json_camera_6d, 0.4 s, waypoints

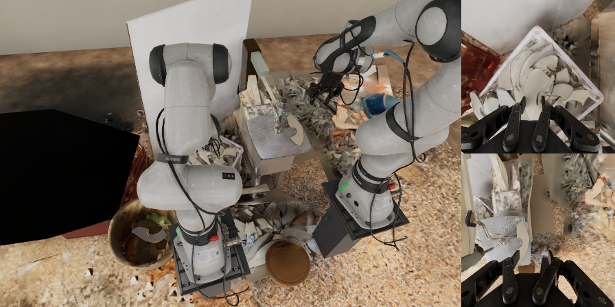R 376 -217 1215, -13 60 79, 97 -8 22, 69. L -145 -25 1408, -3 47 88, 97 -20 14, 40. Camera 990, 1 -59 -81
{"right": {"position": [0.376, -0.217, 1.215], "rotation": [-0.193, -0.794, 0.577, 0.973, -0.078, 0.219], "gripper": 0.069}, "left": {"position": [-0.145, -0.025, 1.408], "rotation": [-0.242, -0.859, 0.451, 0.970, -0.201, 0.138], "gripper": 0.040}}

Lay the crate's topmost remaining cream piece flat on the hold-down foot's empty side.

{"right": {"position": [0.376, -0.217, 1.215], "rotation": [-0.193, -0.794, 0.577, 0.973, -0.078, 0.219], "gripper": 0.069}, "left": {"position": [-0.044, -0.101, 1.262], "rotation": [-0.271, -0.801, 0.534, 0.957, -0.282, 0.062], "gripper": 0.000}}
